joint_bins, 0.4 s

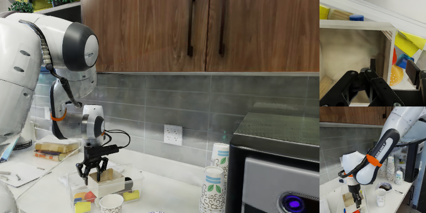R joints -1 20 30 -127 -15 143 -35, 474 280 114, -1 0 -100, -97 26 1, 52. Camera -65 -410 559, 84 53 -12, 54 -84 3

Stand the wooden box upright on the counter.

129 133 126 128 124 132 131 146
